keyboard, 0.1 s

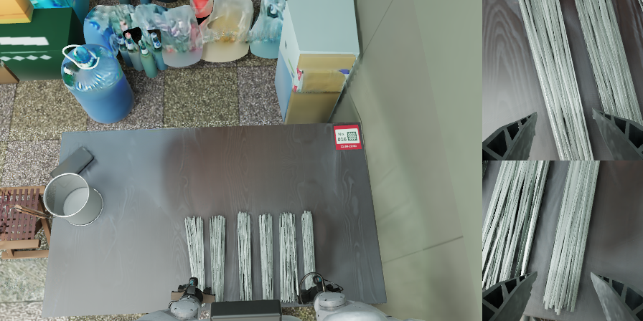R 248 1527 86, -6 95 32, 98 1 18, 52. L -149 1528 90, 3 90 44, 100 0 -7, 53. Camera 1571, 0 94 34, 100 0 0

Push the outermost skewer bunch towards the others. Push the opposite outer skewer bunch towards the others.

R> d1 w5 k1 q4 x1 L> a3 w5 k1 e3 x1
